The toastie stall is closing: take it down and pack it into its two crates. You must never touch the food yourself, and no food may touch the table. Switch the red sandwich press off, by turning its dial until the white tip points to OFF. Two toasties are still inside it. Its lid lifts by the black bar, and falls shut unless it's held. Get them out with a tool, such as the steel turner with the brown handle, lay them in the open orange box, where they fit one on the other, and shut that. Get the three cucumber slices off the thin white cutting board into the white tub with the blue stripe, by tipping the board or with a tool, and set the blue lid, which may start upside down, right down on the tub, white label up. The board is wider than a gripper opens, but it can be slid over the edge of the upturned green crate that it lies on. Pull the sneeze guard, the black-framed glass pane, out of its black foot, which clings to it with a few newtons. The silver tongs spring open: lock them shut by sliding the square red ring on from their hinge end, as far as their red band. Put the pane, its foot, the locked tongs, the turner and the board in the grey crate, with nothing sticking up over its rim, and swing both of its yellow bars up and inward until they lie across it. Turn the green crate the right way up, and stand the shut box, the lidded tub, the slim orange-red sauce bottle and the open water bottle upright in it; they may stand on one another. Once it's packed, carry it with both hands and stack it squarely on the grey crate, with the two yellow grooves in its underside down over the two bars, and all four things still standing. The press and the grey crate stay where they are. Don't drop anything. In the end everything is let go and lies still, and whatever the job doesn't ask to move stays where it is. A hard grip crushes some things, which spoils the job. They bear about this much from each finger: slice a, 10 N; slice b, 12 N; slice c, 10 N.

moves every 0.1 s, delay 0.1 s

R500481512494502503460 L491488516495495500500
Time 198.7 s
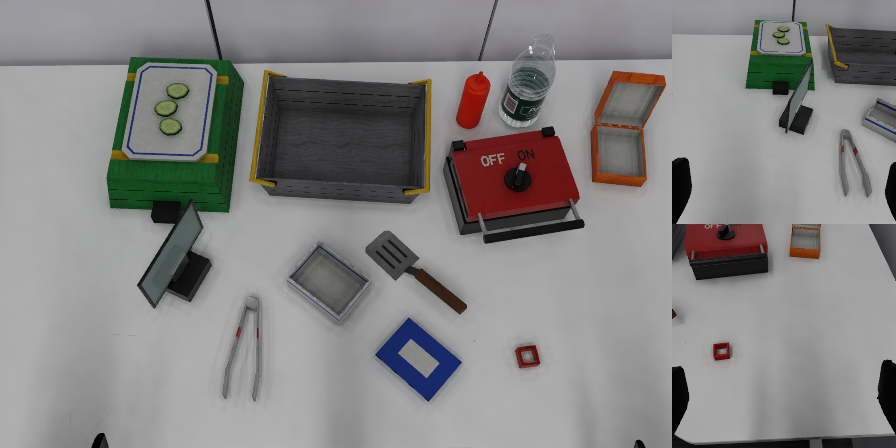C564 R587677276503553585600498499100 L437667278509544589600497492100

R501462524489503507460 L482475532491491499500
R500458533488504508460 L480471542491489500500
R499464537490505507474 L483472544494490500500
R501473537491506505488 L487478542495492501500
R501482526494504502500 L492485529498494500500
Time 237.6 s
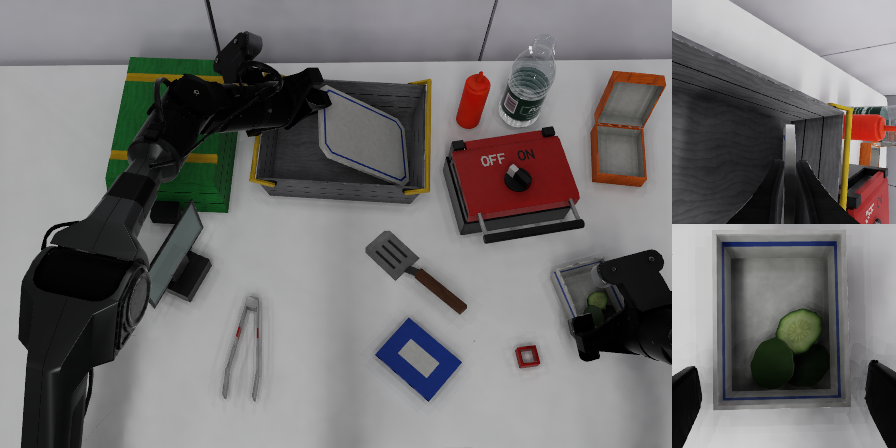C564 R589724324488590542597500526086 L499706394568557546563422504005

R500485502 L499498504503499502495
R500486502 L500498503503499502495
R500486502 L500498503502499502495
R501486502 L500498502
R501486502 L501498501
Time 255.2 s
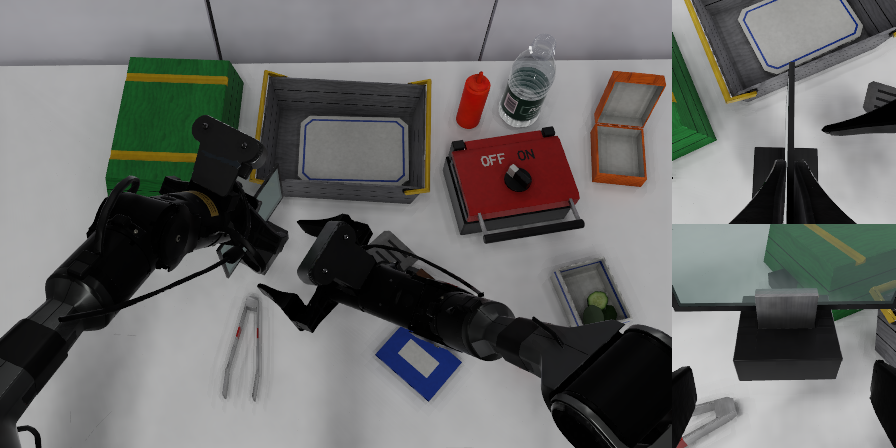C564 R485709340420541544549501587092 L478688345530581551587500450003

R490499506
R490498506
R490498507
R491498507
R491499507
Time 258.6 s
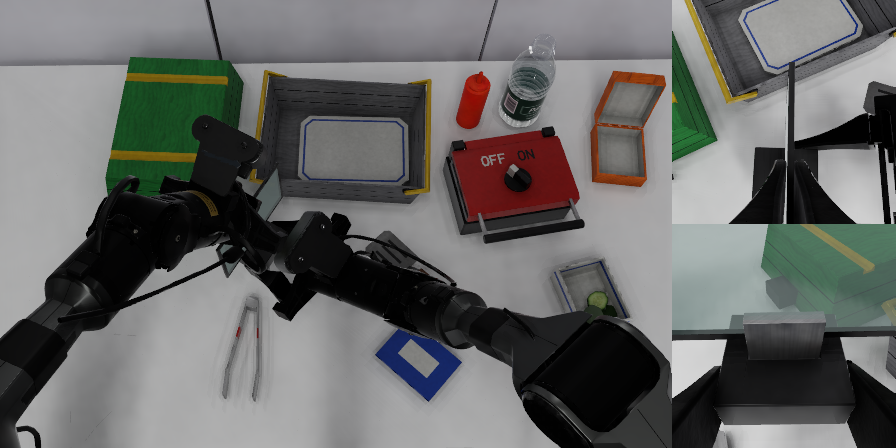C564 R479710344421542544550502587060 L478688345530581551586500450003

L500489500
R501503499 L500488500
R501504499499500497490 L500486500
R501505499498500496490 L500484500
R502506499498500496490 L501483500
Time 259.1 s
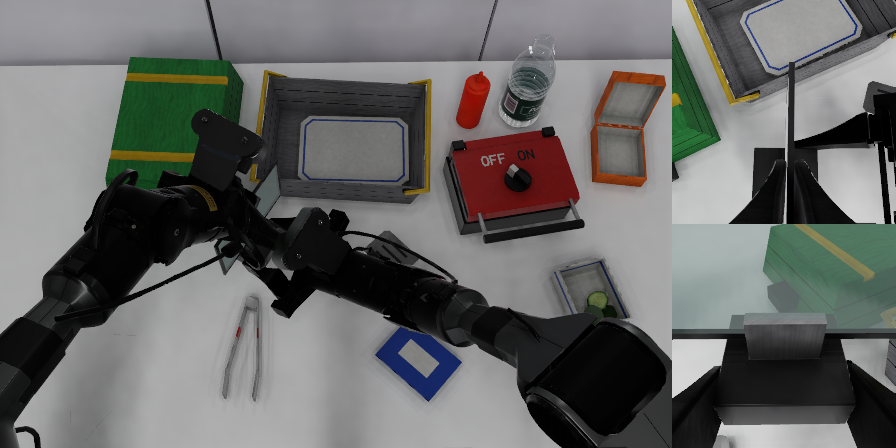C564 R479708344420541544549501587060 L478686345529581550586501449003

R503507499497500495490 L501481500
R503508499497500495490 L502479499
R503509500497501494490 L502477500
R503510500497501494490 L503476500
R504512500497501494490 L504476500502501497497
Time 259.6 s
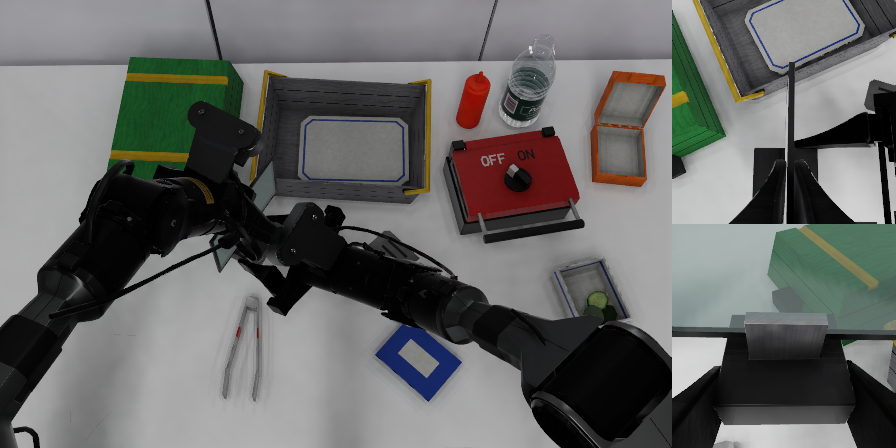C564 R478708343422545543548501588060 L477682345528582550587501450003

R503509499497501495490 L504479500
R498496499 L501490497
R495489500499499502490 L500497494496500501497
R495488501 L499500494496500501497
R495488501 L499501495496500501497
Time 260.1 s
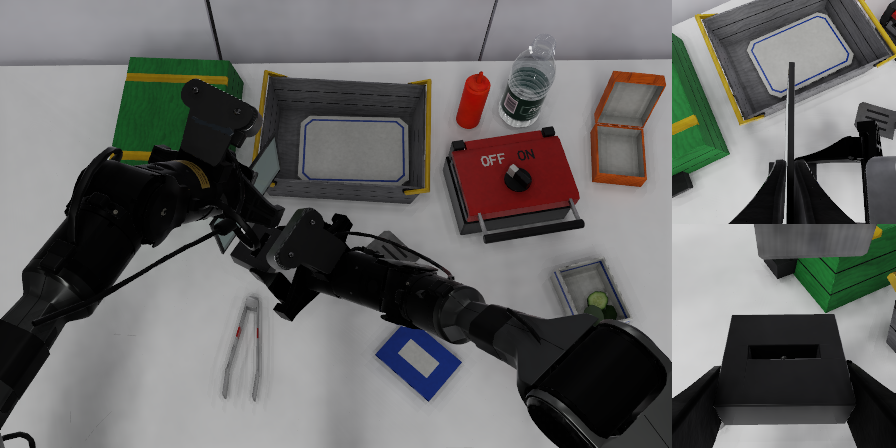C564 R480713343426553541549502587060 L478674347531579553586501449003

R496489501 L500503495497500500497
R497489502 L500504495497500501497
R498490502 L499505496497500501497
R498493501 L499505496497500501497
R499496501 L500505496497500500497
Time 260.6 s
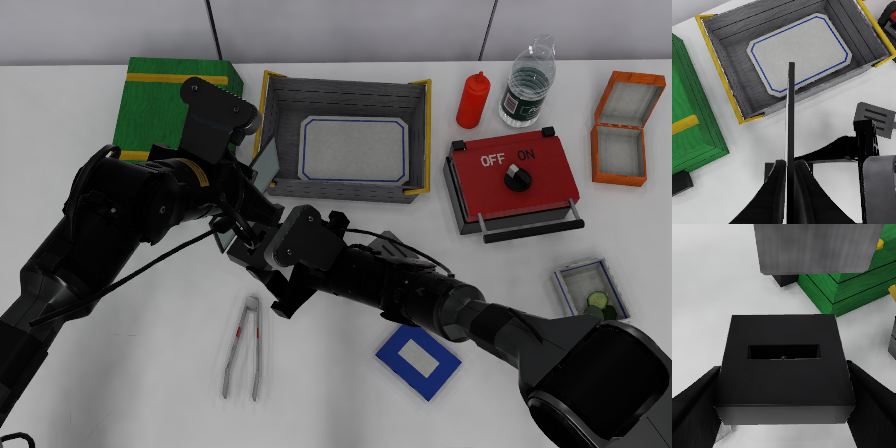C564 R480711343425552541549501587060 L478674346530579553586500449003

L500504497
L500503498
L500502499
hold
hold
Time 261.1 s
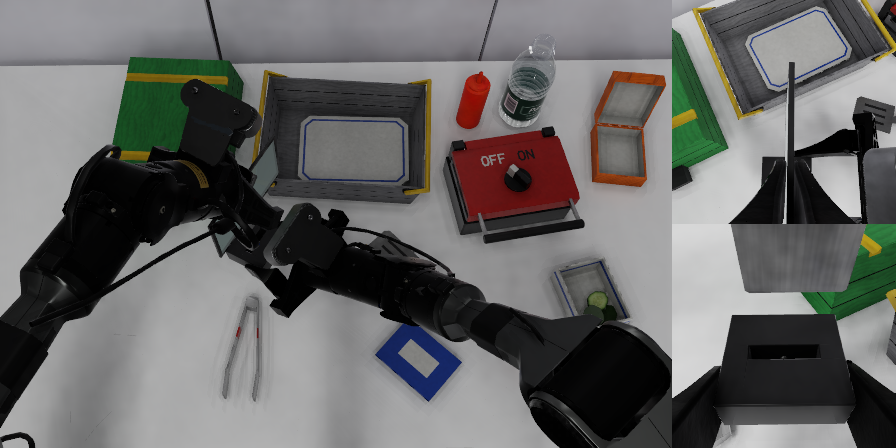C564 R480711343425552541549502587060 L478674346530580552586500449003

hold
R508499496 L502486501499500499497
R516498492 L503472503499499497497
R524498489500501499490 L503459505499499496497
R519501493 L502470505499499497497
R526498500498505499490 L505485509497498493497
R535496505497508499490 L508496516495496490497
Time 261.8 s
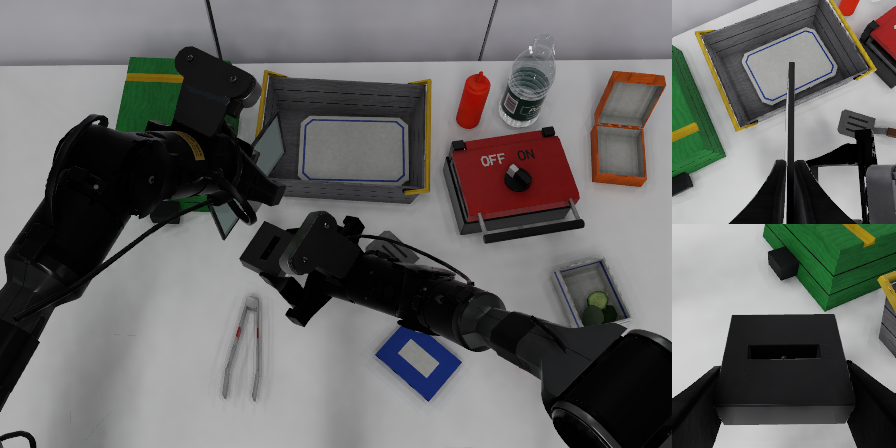C564 R486709340426553542549501587060 L480663347534579551586496449003

R543494508496510498490 L510498521494495487497
R548496509496511496490 L512502522495494485497
R549499508495512495490 L512506522495494485497
R550500507495512495490 L513509523496494484497
R550500505495513496490 L513509526497494484497
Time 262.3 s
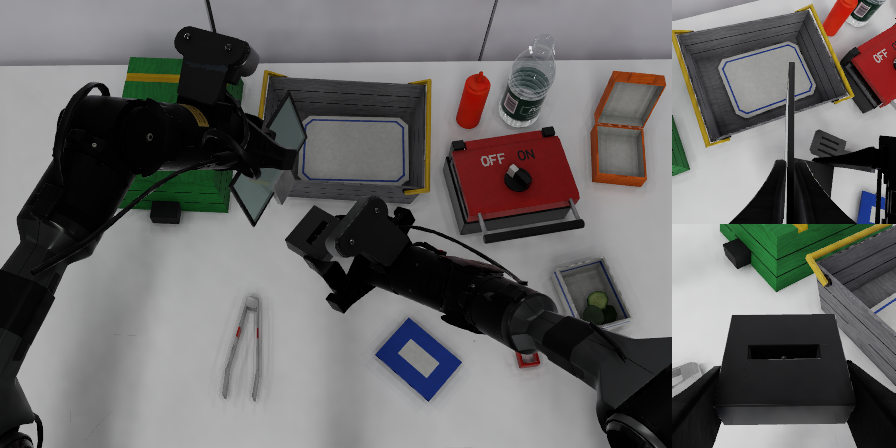C564 R503704343434556550561502579060 L485666354545577546587475457003

R550500504495513496490 L513509527497494484497
R550501503495514495490 L512508527498494485497
R550502501496514495490 L512509527498494485497
R550502499496514495490 L512508527498494485497
R551502498496514496490 L512508527498494485497
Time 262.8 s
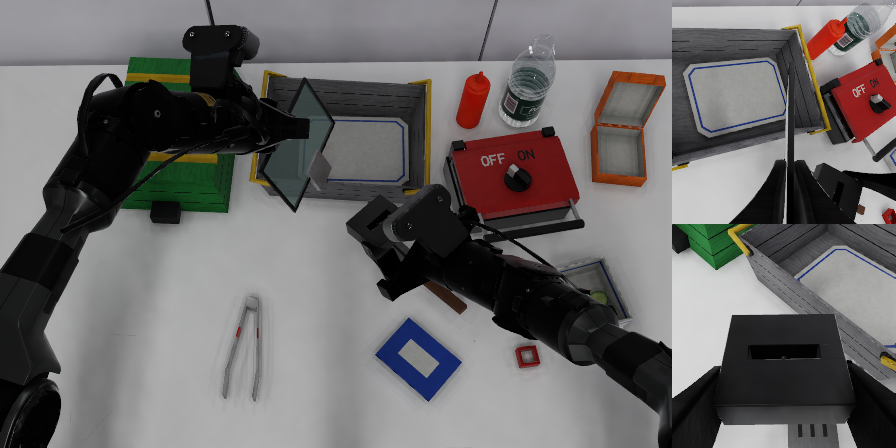C564 R521700344446560559574502567060 L491672363556570544583454468003

R551502497496515497490 L511508527498494485497
R551503496496515496490 L511508526498494485497
R551503495496515496490 L511508526498494485497
R536505496496510497490 L513511530497493482497
R520507497497506498490 L515513534496492480497
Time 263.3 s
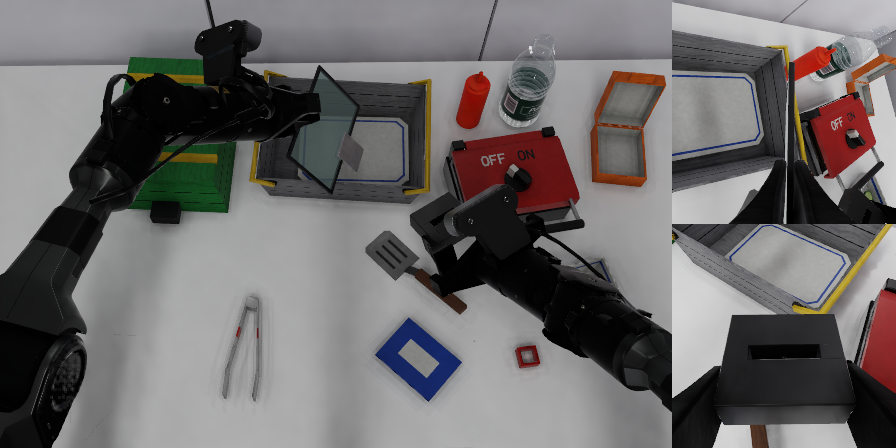C564 R539698344459563566586501552060 L498678372566560545573435478003

R509508497498502498490 L516516536496492478497
R507508497498501498490 L516518536496492478497
R506508497498501498490 L509511526498494485497
R506507498498502498490 L507515522498495488497
R505506498 L507519521499495488497
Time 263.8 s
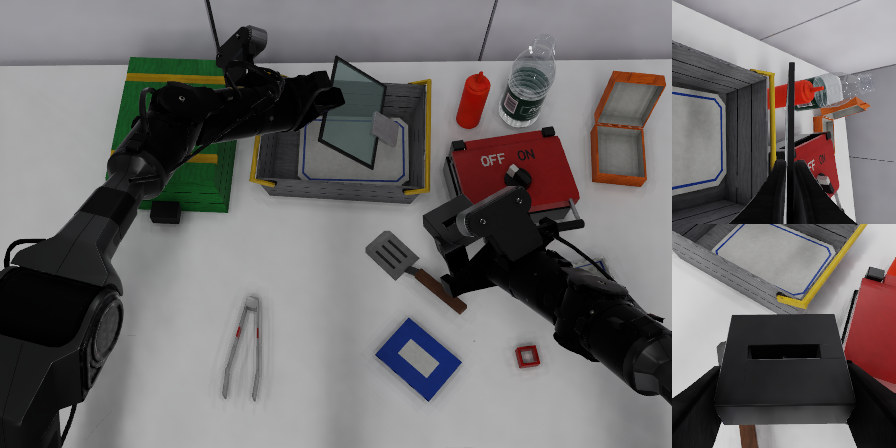C564 R541699343460564566586501551060 L504688383575546547556418492003

R504504499 L508523522499495488497
R502503499 L505517516499496491497
L502515510501498495497
L501511506502499497497
L500511505503500498497
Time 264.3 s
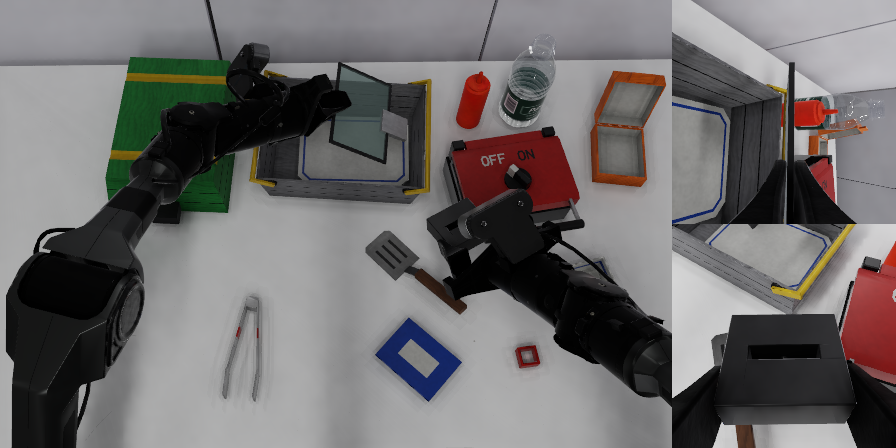C564 R542700343462565566587501550060 L506698388577540551547412497003

L500512504
L500511503
L500509502501500499497
L499507502
L499506502
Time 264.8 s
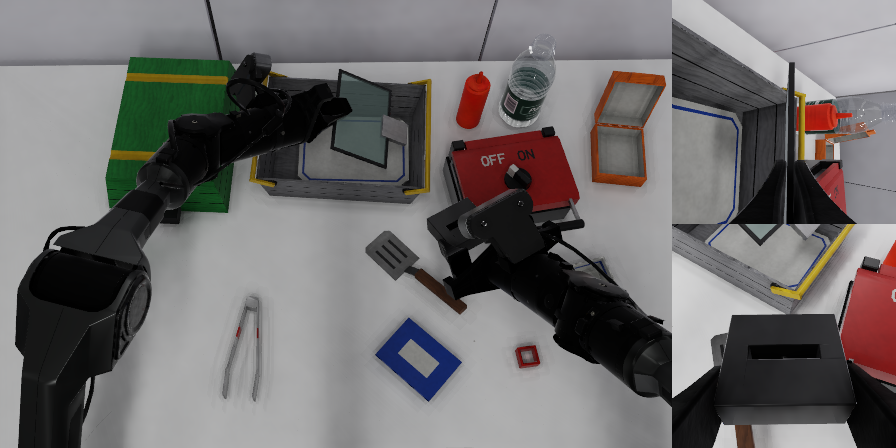C564 R542700343462565566587501550060 L506703389577539551547412497003

L499507502501500499497
L499508502
L499504501
hold
hold
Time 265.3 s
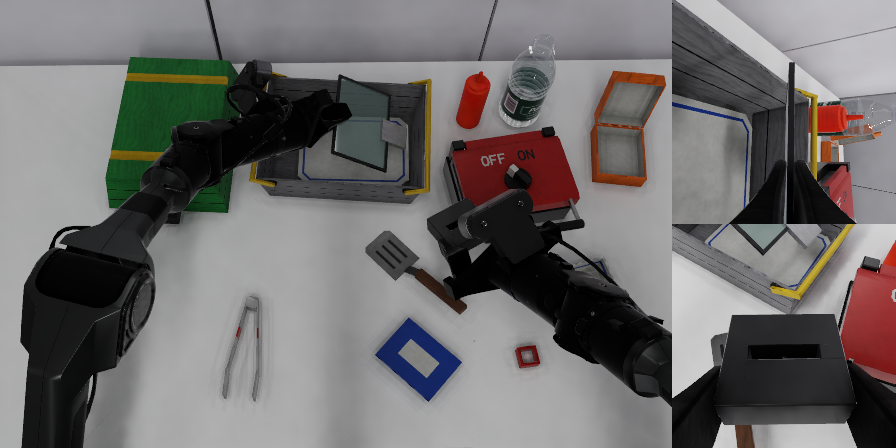C564 R542700343462565566587501550060 L506706390577539552546411498003

L499498500
L499498500
hold
hold
L503505499500501505497
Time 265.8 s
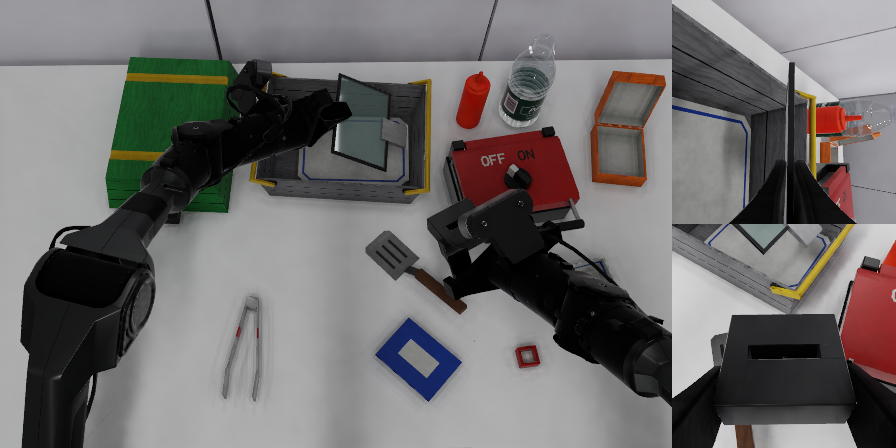C564 R542700343462565566587501550060 L506706390577538552546411497003

L506510499500501509497
L505511501500500510497
L507510501501500510497
L507509500501500508497
L506509500501500508497
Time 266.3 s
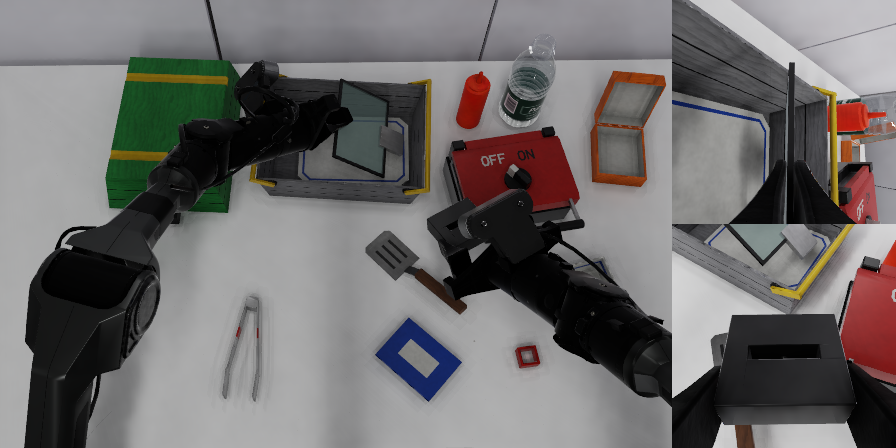C564 R542700343462565566587501550060 L507710390572546551555417496003

L505507501501499506497
L504507502501499504497
L503507502
L502507502
L502504502
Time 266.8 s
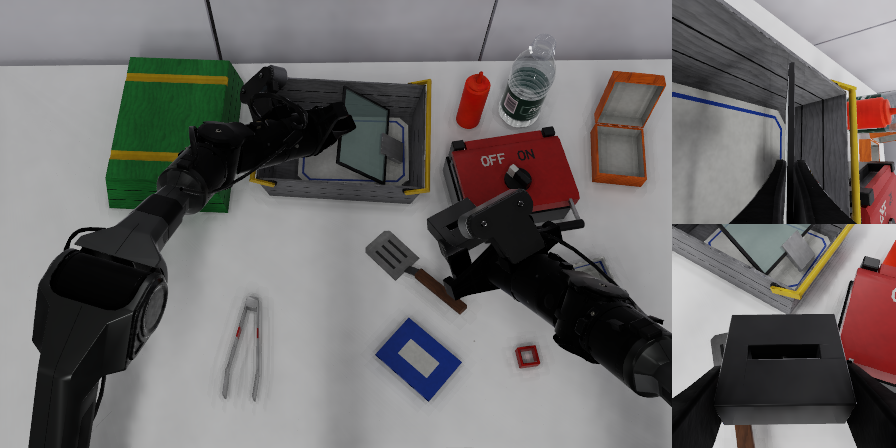C564 R542700343462565566587501550060 L508714389570549551559420496003

L503500502
L503499502
L503499502
L502499501
L502499501
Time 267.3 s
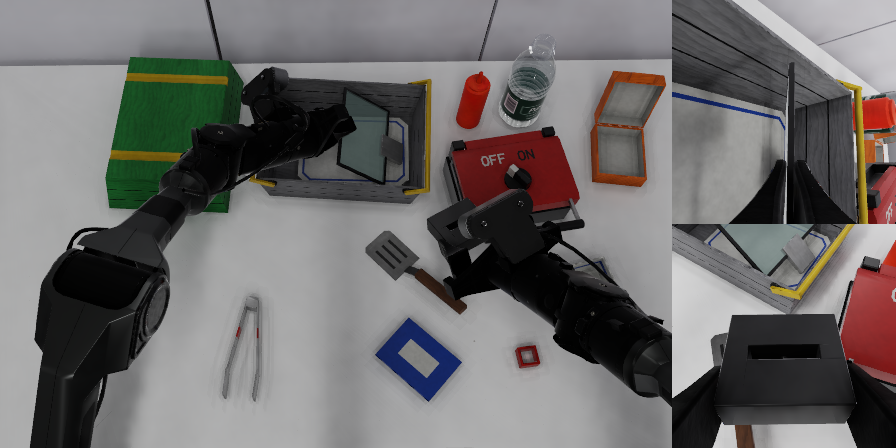C564 R542700343462565566587501550060 L508714390570549552560420496003

hold
hold
hold
hold
hold
L500498500496498500540
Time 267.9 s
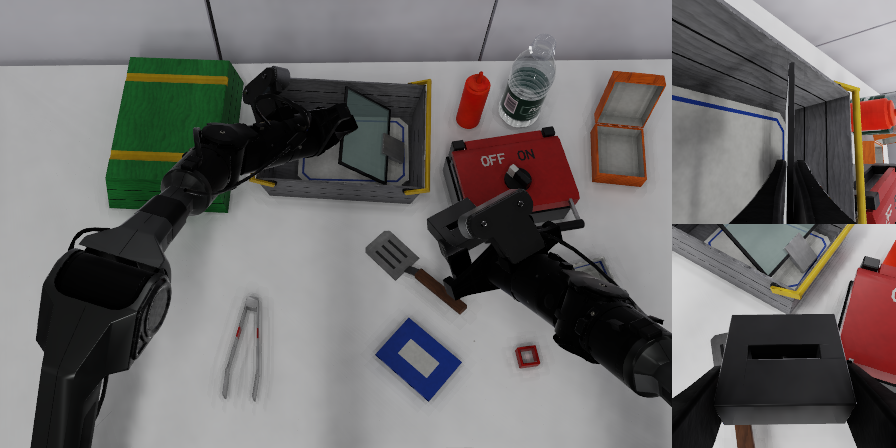C564 R542700343462565566587501550060 L508714390570549552560420496003

L501496501493496501540
L502496501490495501540
L502496501490494502540
L500497501490494502540
L499500502489493502532
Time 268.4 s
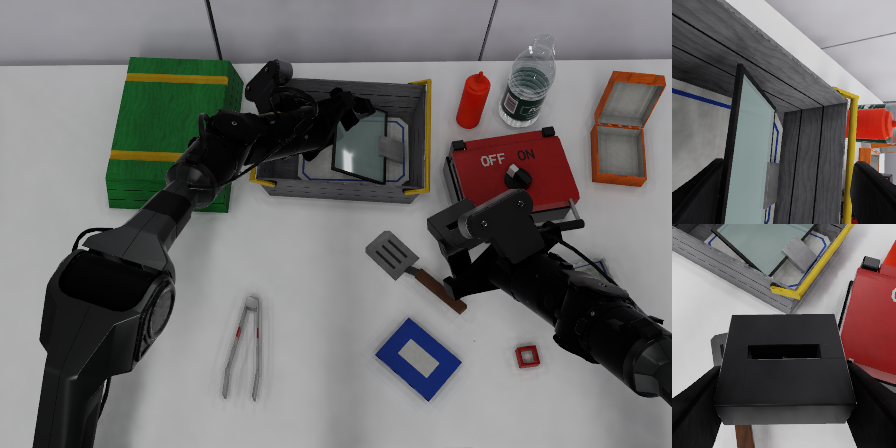C564 R542700343462565566587501550060 L510712391566555551560420509079

L498502504489493501516
L497506504488493501505
L497511502487494502500
L497514501487494502500
L496518501487494502500
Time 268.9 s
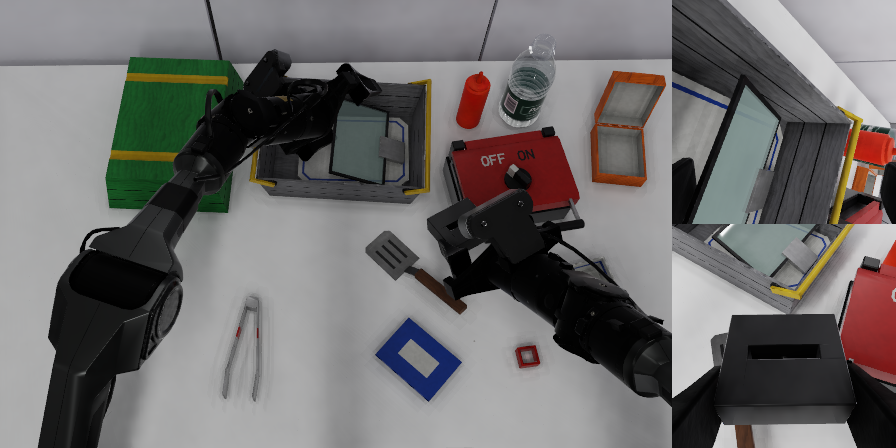C564 R542700343462565566587501550060 L509711393561563548558423527095

L494519501487494502500
L491518498488495502500
L488517496489496502500
R497497515501502500490 L484508493493497502500
R494495530501505499490 L480500490496498502500
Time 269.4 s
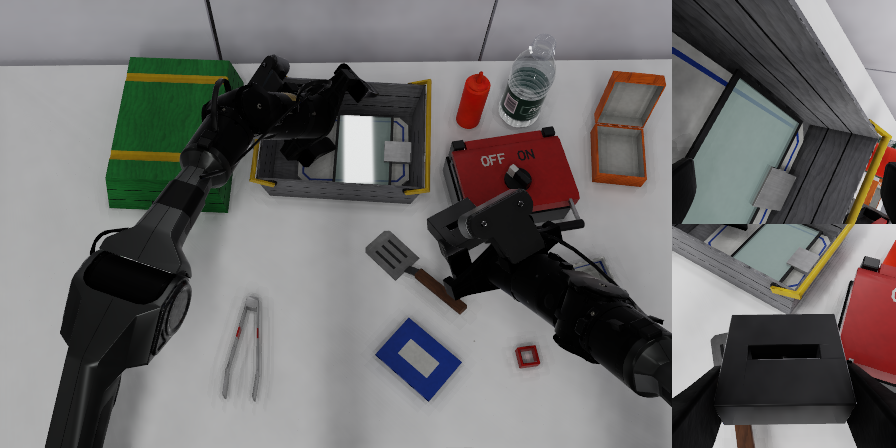C564 R542700343462565566587501550060 L508715392558570543557428540095

R491491541502507499490 L477493488498499502500
R492491531502506499490 L481492494
R490492530502506500490 L482489499502495500500
R488493534502507500490 L481488501502492500500
R486492541502509500490 L479487501502489500500
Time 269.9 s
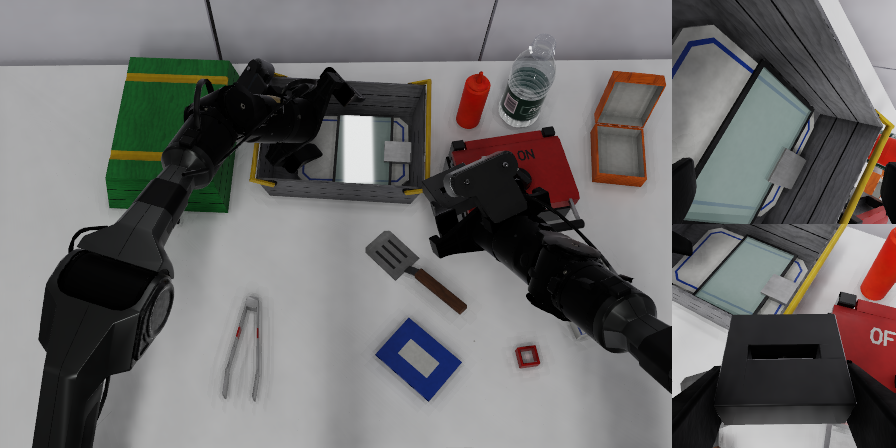C564 R540699358470565570591497542060 L503711389556571543556429543095

R489493529502506501490 L483490502501491500500
R488495529501507501490 L484493505502489499500
R486496533501508500490 L485495507503487499500
R483495540502509500490 L484496509504484499500
R486495528502506500490 L486497507503488499500
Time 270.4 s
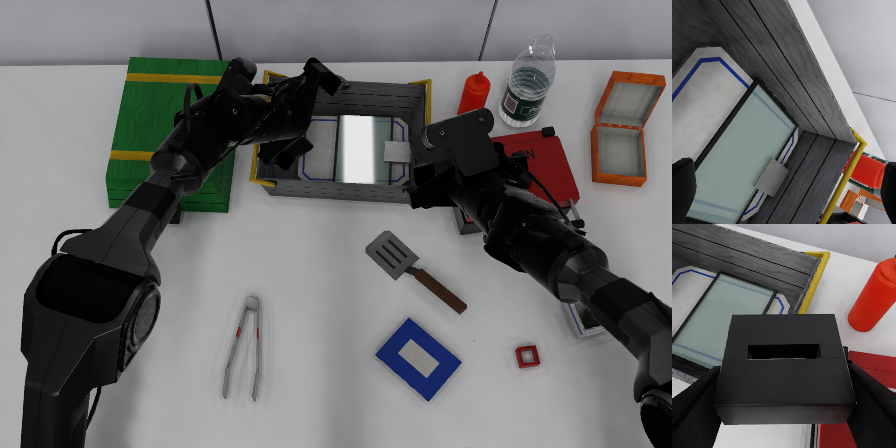C564 R535699372479564574595497530060 L498706391550567554547426549095

R485498527502507500490 L489495505504489499500
R482500530501509501490 L490493504504489498500
R478501536501511501490 L489492505505486497500
R483499525501508501490 L491494503504490498500
R481503522501508502490 L491493503504490498500
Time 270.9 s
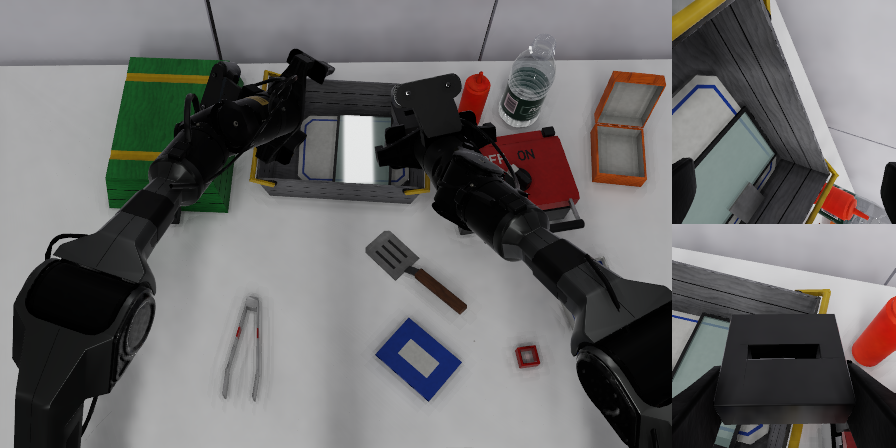C564 R529701384488564576598496518060 L495703393543562565535422551095

R477508524500510502490 L490491502505489497500
R473511529500513503490 L488488502506487497500
R480507519500509502490 L491492501505491498500
R479512511499509503490 L491490501506491497500
R475516510499511504490 L489489500507490497500
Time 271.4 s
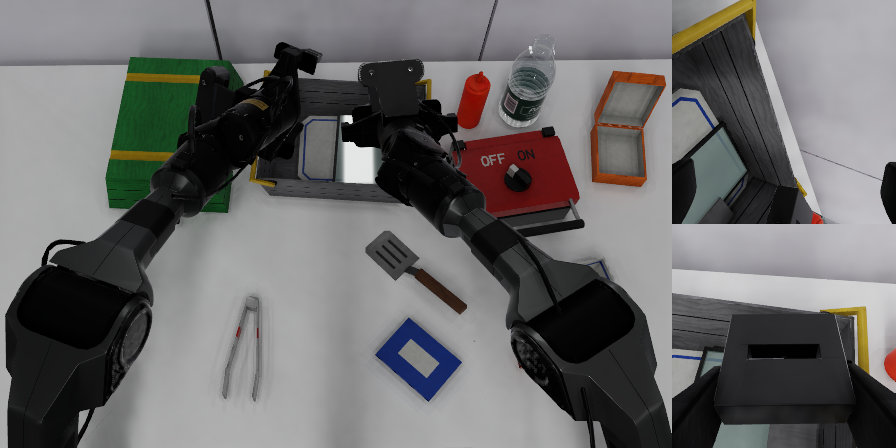C564 R521708393498565576600497506060 L493698394536556575524417550095

R471521511499514505490 L488486499508488495500
R479515506499510504490 L491490499506492497500
R488505501499505502490 L489484498508490494500
R494495500 L487479495511488492500
R498489502 L485472492514486489500
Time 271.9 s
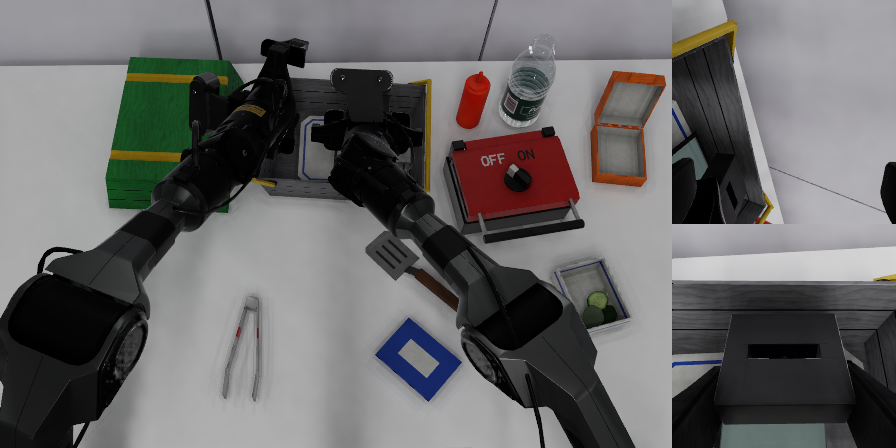C564 R514717395505568573600500493060 L489692394528545585509411544095

R498489502 L486467490516487488500
R498490502 L487464487517489487500
R498491502 L487463485518490487500
R499494501 L488465483517492487500
R499496500 L491468483515494489500
